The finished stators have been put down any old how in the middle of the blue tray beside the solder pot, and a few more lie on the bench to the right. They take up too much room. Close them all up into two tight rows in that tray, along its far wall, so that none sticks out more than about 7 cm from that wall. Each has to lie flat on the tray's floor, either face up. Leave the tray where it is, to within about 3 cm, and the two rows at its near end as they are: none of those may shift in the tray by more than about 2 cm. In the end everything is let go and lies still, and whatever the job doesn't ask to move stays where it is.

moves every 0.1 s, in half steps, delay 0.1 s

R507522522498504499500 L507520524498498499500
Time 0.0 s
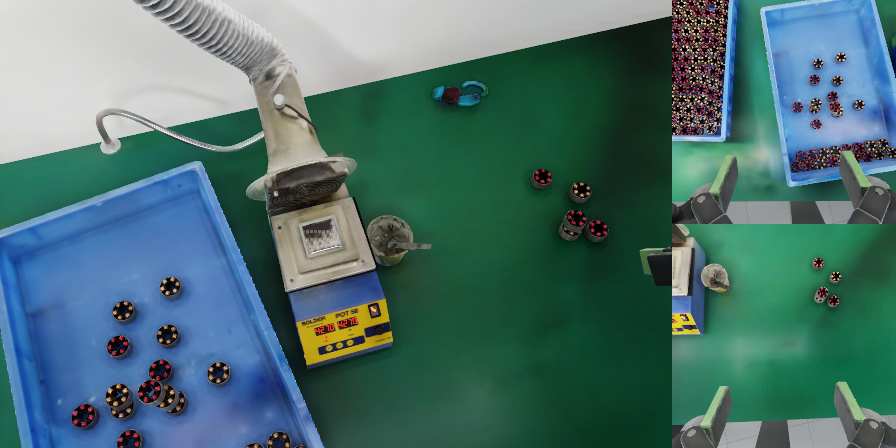C559 R587624319488588546595497530091e614579172 L410619267484586549594499533091e474579129

R512544545496506501500 L514538550
R524582583492512499500 L526570594494494498500
R536612615487518500500 L541598629493492495500
R545634637484522498500 L550616653489492494500
R551646650482524496500 L549624666487492493500
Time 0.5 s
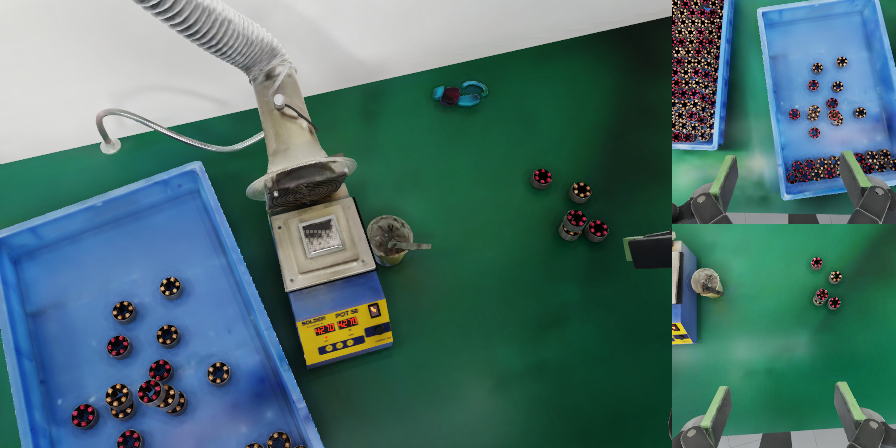C559 R589636330489589544597500525091e612569186 L414629280482586547594501535091e470570141

R550646658480524495500 L548626670488490492500
R551644662480524495500 L546620675488490492500
R549640666480524495500 L545618679491490490500
R547642667482524496500 L542616680490490492500
R544642668484524498500 L533610671491490495500
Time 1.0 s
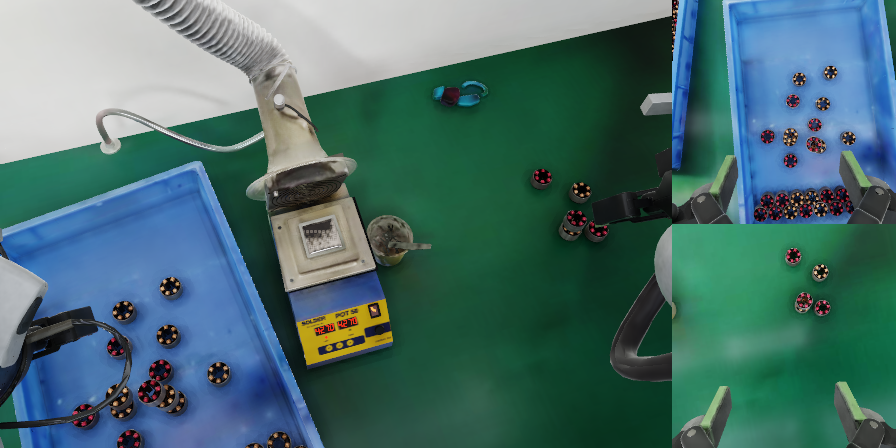C559 R598662353496594534599500512091e604554225 L424652307483590540592500539091e461555174

R540642669484524498500 L528602661491490495500
R537634659485522499500 L519578632495490496500
R532624649487518500500 L513556607497492497500
R524596623492514499500 L504528572501494498500
R522572599494510498500 L498506546
